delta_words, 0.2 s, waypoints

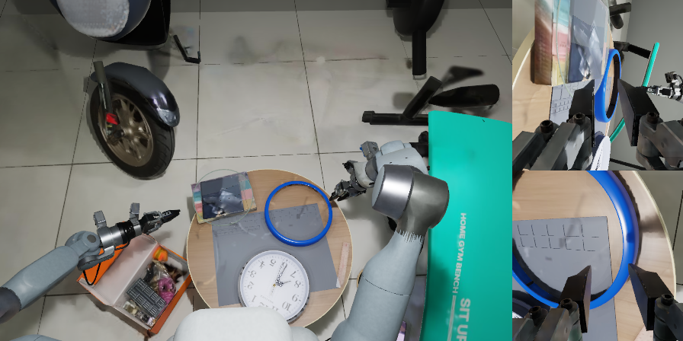R 269 1106 438, -37 93 -5, 92 37 12, 32. L -266 1099 386, 81 34 48, 29 -94 17, 19. Camera 1213, 0 90 44, 100 0 0

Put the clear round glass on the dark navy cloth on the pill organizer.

done
